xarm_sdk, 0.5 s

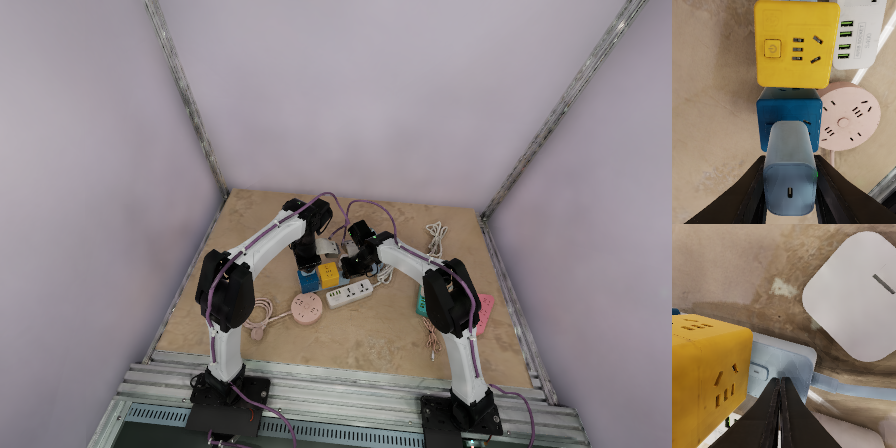R 370 22 42, 3 41 -91, 47 -81 -35, 0. L 331 145 146, 0 0 -100, -91 -41 0, 27. Camera -90 42 871, 64 3 -77, 9 -100 3
right.set_servo_cartesian([370.2, 21.8, 42.4, -159.1, -12.5, 25.1])
right.set_gripper_position(0)
left.set_servo_cartesian([330.7, 144.5, 145.6, 179.9, 0.1, -65.9])
left.set_gripper_position(261)

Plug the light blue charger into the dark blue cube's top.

right.set_servo_cartesian([366.1, 15.6, 28.0, -159.9, -10.1, 24.6])
left.set_servo_cartesian([328.9, 146.1, 146.0, 179.3, 0.8, -65.9])
left.set_gripper_position(0)
